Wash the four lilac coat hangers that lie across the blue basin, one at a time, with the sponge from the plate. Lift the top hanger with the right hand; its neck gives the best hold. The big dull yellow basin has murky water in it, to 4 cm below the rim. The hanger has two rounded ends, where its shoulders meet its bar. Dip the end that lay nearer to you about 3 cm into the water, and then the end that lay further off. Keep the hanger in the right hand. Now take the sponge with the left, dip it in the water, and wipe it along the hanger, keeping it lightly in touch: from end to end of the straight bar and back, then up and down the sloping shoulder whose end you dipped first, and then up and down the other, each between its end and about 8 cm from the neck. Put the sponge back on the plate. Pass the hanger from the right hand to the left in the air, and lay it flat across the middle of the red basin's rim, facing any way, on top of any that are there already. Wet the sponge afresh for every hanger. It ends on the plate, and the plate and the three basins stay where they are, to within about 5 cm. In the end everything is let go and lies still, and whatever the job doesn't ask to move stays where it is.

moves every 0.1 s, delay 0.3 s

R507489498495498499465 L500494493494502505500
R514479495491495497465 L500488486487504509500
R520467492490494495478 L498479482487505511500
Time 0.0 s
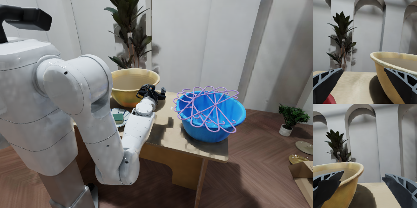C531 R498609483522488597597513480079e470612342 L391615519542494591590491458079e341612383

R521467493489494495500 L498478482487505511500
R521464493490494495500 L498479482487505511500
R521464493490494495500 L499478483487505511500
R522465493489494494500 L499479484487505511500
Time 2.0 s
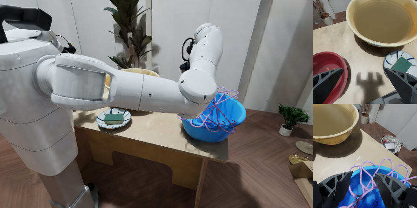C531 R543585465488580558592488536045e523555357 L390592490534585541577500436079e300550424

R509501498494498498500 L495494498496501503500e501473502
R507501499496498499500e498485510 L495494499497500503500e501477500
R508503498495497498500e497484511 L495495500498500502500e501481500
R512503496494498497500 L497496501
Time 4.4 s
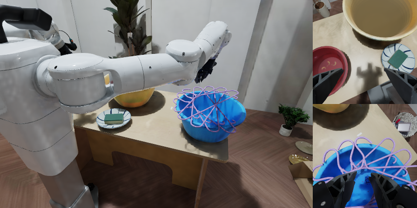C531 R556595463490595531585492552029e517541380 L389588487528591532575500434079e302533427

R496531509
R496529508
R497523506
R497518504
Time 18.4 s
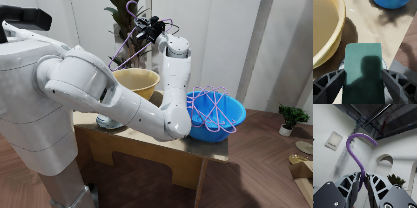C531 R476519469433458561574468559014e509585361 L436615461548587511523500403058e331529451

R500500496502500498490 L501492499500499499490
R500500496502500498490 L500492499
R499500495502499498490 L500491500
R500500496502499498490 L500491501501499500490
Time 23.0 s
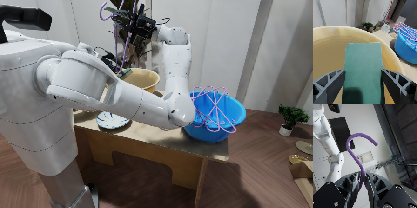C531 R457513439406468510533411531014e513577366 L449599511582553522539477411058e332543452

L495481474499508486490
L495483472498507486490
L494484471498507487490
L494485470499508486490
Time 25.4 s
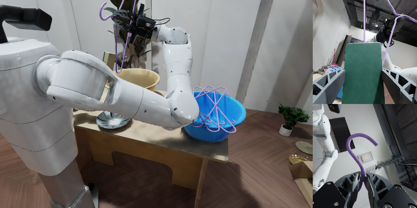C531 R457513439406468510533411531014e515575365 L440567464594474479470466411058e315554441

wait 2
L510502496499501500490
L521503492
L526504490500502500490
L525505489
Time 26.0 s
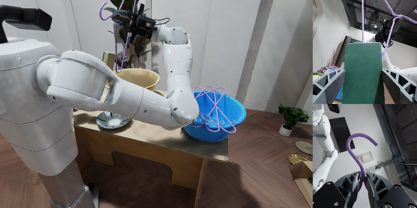C531 R457513439406468510533411531014e515575365 L441567463594473478470466411058e316554441

L521505492
L517505493499501500490
L511504495
L508503498
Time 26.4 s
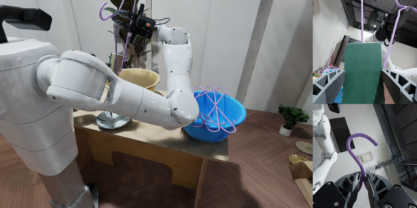C531 R457513439406468510533411531014e515575365 L451568459593473477468466411058e322557445

L506493502
L506484505
L507476507
L507475507501501500490e503499502
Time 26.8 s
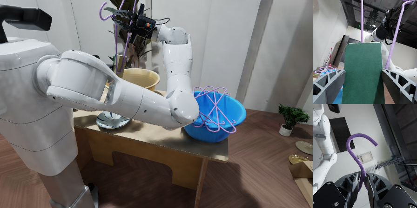C531 R457513439406468510533411531014e515575365 L455569458593473476467465412058e324557447

L507476506e503500502
L506476508
L507477507500500499490
L507476508
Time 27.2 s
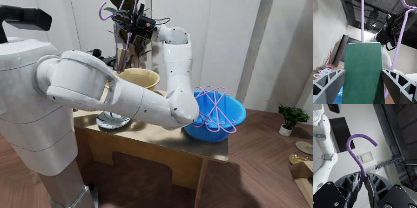C531 R457513439406468510533411531014e515575365 L458559461593473475467465412058e326556448

L507477507
L506476508
L506476507500501500490
L507476508
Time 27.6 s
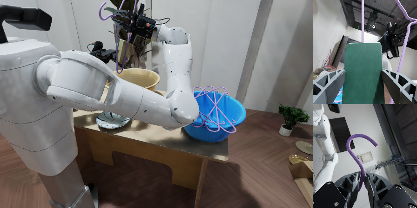C531 R457513439406468510533411531014e515575365 L460552463593472475466465412058e327554449

L507476507
L507476507
L506476507e507499504
L506476508e508499504
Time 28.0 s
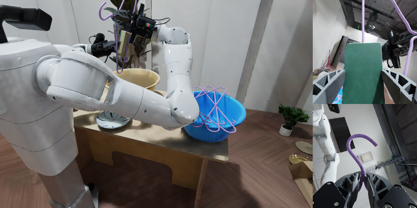C531 R457513439406468510533411531014e515575365 L463543466593472475466465413058e329552451

L506476508
L507476508
L507475507500501499490
L506476507
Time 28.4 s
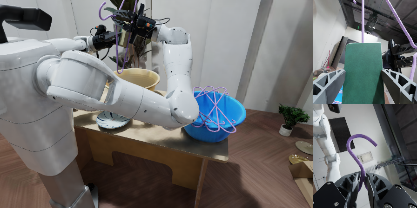C531 R457513439406468510533411531014e515575365 L465534468593472474466465413058e332550452

L506476507
L506476508
L507476507
L507476507
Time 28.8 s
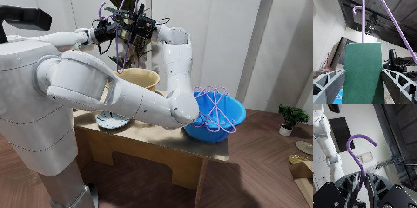C531 R457513439406468510533411531014e515575365 L468525471592472474464464414058e336548454

L506475507
L506475508e513497504
L506476508e514497504
L506476508
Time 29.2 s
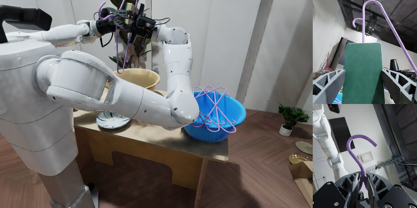C531 R457513439406468510533411531014e515575365 L471516474592472474464465414058e340545455

L506476508500501500490
L506475507
L506475507
L506476507
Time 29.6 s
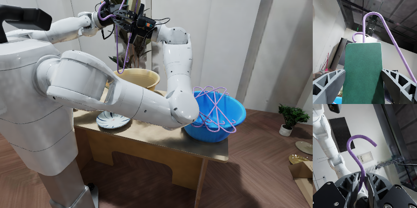C531 R457513439406468510533411531014e515575365 L474506477592472473464464414058e345542457

L506476507
L506475507
L506475507
L506475507e518493501
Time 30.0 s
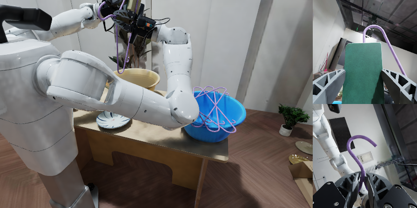C531 R457513439406468510533411531014e515575365 L476497480592472473464464414058e351537458

L506476507e519493500
L506475508500500498490
L506476508
L506476507
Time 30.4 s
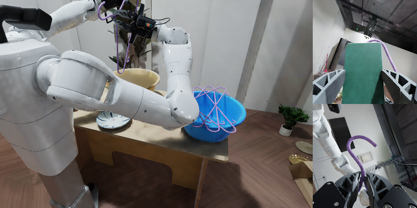C531 R457513439406468510533411531014e515575365 L479489482592472472464465414058e357534458

L503484505
L500493502
hold
hold
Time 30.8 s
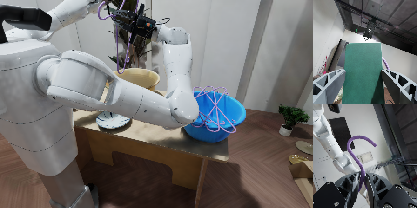C531 R457513439406468510533411531014e515575365 L481480485592471472463465414058e363530457

hold
L497514495499502500490
L493528491499504499490
L495526494499503500490
L496527494
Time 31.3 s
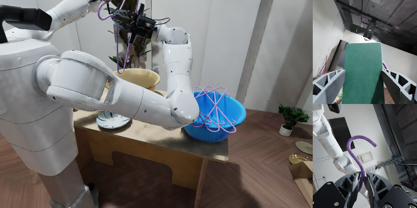C531 R457513439406468510533411531014e515575365 L481480484591471472462465414058e364530457

L494530490499501500490
L495527493
L496527492
L493530490
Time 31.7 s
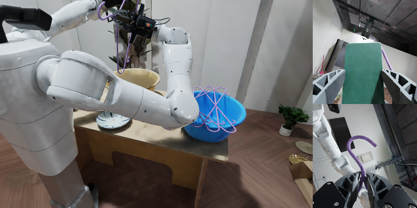C531 R457513439406468510533411531014e515575365 L478489481590470469460465415058e358535458

L495527493e490519499
L496527492500501500490e491520499
L493529490
L495525493
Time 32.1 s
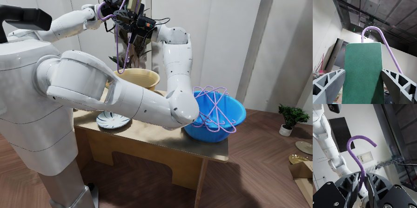C531 R457513439406468510533411531014e515575365 L476502478590470469460464416058e351543458

L495526492
L493530490
L495527492
L495527491
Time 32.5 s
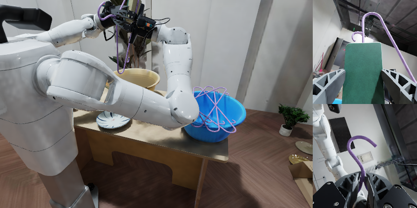C531 R457513439406468510533411531014e515575365 L473510475590469469458466416058e347549457

L493531490499501500490
L495528492e493516496
L496527492e494517495
L493529490
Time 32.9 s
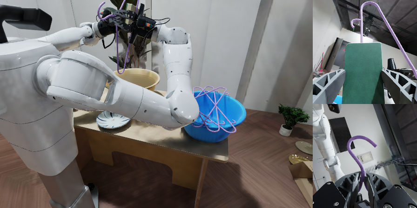C531 R457513439406468510533411531014e515575365 L470521471589469468458465416058e343553455

L494525492
L495526492
L493530490
L495527492
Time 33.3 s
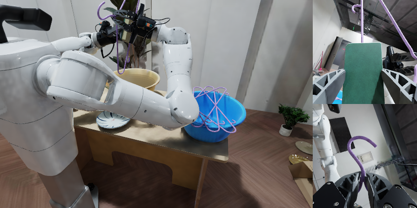C531 R457513439406468510533411531014e515575365 L468530469590469468458465416058e339559453

L495527491499501501490
L493531489
L495527492
L495526492e496514493
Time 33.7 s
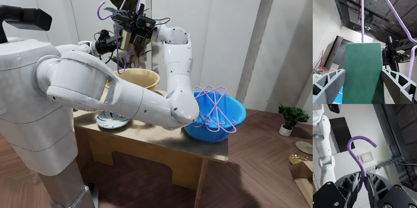C531 R457513439406468510533411531014e515575365 L466540466589469468458465416058e336562451

L493530489e495516492
L494525492
L494525492499501500490
L493530490
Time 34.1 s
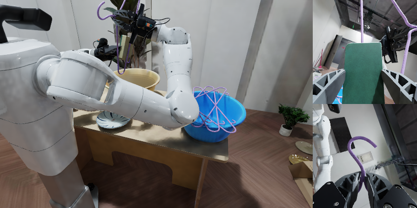C531 R457513439406468510533411531014e515575365 L463550462589469468458465417058e334566449

L495527493
L495527493
L493531490
L494528492
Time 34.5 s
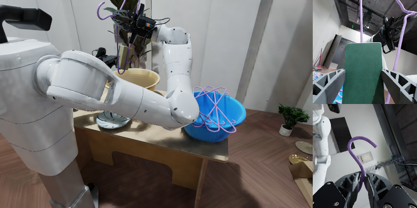C531 R457513439406468510533411531014e515575365 L461561458589469467457464417058e331570446

L492509487
L490494480500501500490
L488490474e483500490
L488490474499501499490e483501489
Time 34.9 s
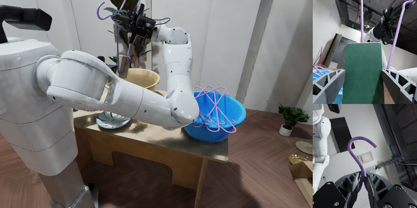C531 R457513439406468510533411531014e515575365 L458569455589469467457464417058e329572444

L493482484
L500475494
L502470498
L502470498
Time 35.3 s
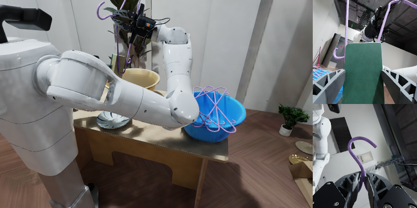C531 R457513439406468510533411531014e515575365 L454564446589468467456463418058e323571441

L502470498
L502470498
L502470498
L503470498
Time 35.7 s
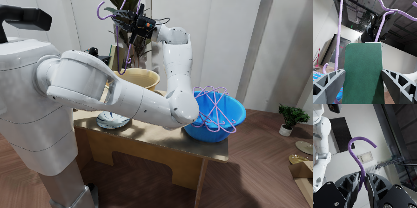C531 R457513439406468510533411531014e515575365 L455553446589468467456463418058e322568442

L503470498e504498503
L502470497e504499503
L502469498500501499490
L502470498
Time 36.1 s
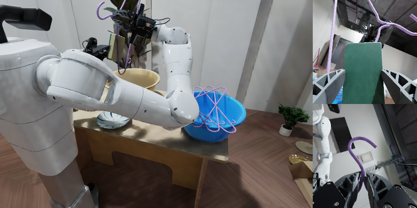C531 R457513439406468510533411531014e515575365 L456543446589468467456463418058e322565443

L500496499
L498523499501501499490
L499529500
L500531501
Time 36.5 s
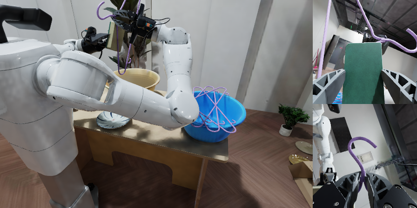C531 R457513439406468510533411531014e515575365 L457533445588468466455464418058e323565444

L499534500499501500490
L500531501
L499530501e503514495
L498530501499501500490e503515495
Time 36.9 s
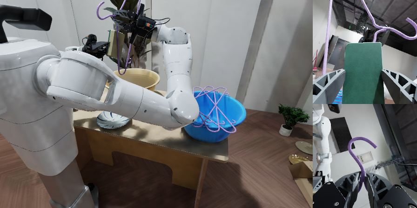C531 R457513439406468510533411531014e515575365 L456542445588467465454465418058e323567443

L499528502
L500517501
L500514500
L499515500
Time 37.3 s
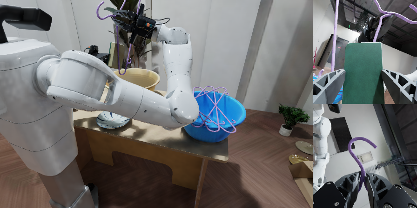C531 R457513439406468510533411531014e515575365 L455554445587467464453465419058e324572441

L500516500
L500513500
L500511500
L500510500499501500490
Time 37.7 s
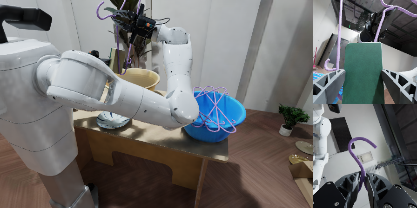C531 R457513439406468510533411531014e515575365 L455560446587467464453464419058e324574440

L500509500
L500510500
L500509500
L500506500
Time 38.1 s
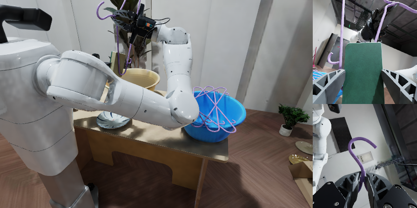C531 R457513439406468510533411531014e515575365 L455563446587466463452464420058e325575440

L500503500
L500502499
hold
hold
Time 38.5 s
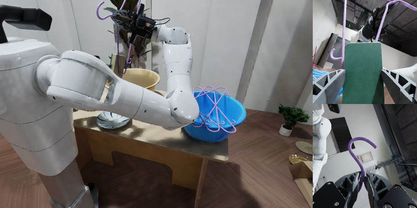C531 R457513439406468510533411531014e515575365 L455565446587466464452464420058e325575440

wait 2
L499487507
L497474514
L499458520501500499490
L502452522
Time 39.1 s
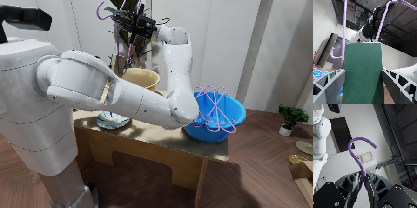C531 R457513439406468510533411531014e515575365 L455565446587466463452463420058e325575440

L507447521
L510446518501500499490
L512446516e521494514
L513446517e523493514
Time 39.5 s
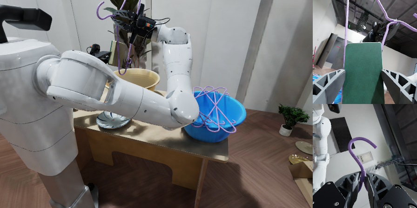C531 R457513439406468510533411531014e515575365 L455550453587466463452462421058e327571443

L512444518
L512444518501500499490
L512445517
L512445517
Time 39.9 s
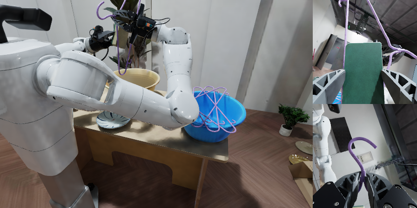C531 R457513439406468510533411531014e515575365 L461530459586466463451462421058e335567449

L512445517
L512444517501500499490e534479511
L513444516e536477510
L513443516
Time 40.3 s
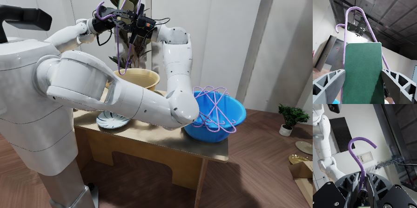C531 R457513439406468510533411531014e515575365 L466510466586466462451462422058e345560454

L515449513
L517453509500500498490
L516464506
L514473504
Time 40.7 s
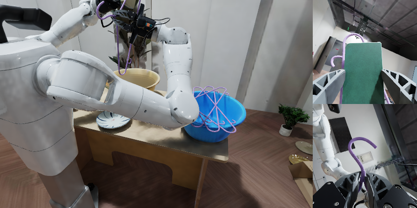C531 R457513439406468510533411531014e515575365 L472489472586466462450463422058e358550458

L502497493
L491516482
L489519484
L489519483
